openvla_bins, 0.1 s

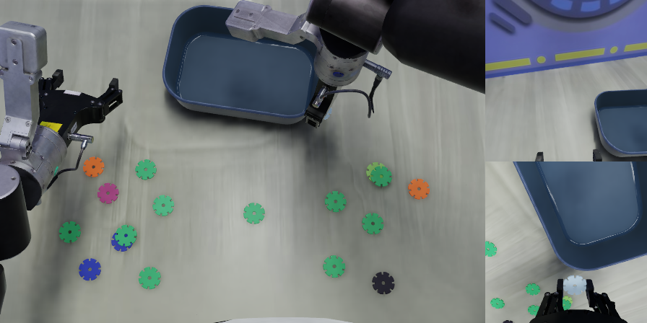R 114 -78 814, 0 28 96, 50 -83 24, 31. L -212 -103 762, 14 -62 78, 99 16 -4, 69. Camera 858, -1 -28 -96

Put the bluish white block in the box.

122 119 131 128 128 128 89 128 128 128 128 128 128 255
